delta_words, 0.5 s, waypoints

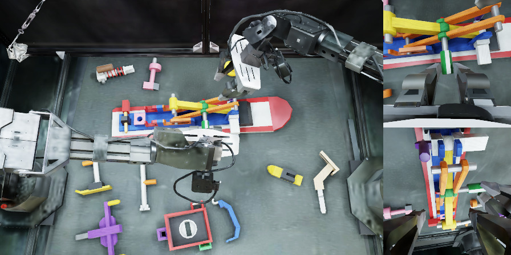R 44 695 360, -43 88 -20, 9 -18 -98, 53. L 6 762 271, 2 87 50, 100 1 -5, 19. Camera 849, -4 94 35, 100 4 0

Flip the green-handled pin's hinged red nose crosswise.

R left 17 down 29 away 26 tipnear 8 ccw 1 tipleft 6 close 40 L left 3 up 1 away 18 tipaway 0 close 12
